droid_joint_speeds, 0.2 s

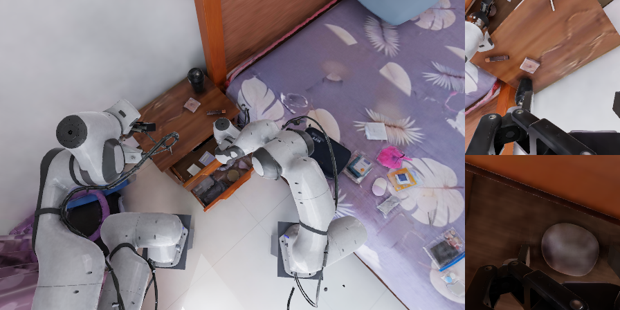R joints 29 63 8 -96 -23 160 -10, 499 96 -159, 5 3 -100, -90 44 -3, 89. L joints 3 -63 8 -160 3 126 5, 347 365 402, 47 0 -88, -2 100 -1, 89. Camera 10 18 1163, 31 1 -95, 7 -100 1

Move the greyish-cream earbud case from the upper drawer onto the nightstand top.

[0.00, 0.05, -0.01, 0.04, 0.00, 0.01, 0.00, 0.00, 0.00, 0.00, 0.00, 0.00, 0.00, 0.00, 0.00, 0.00]
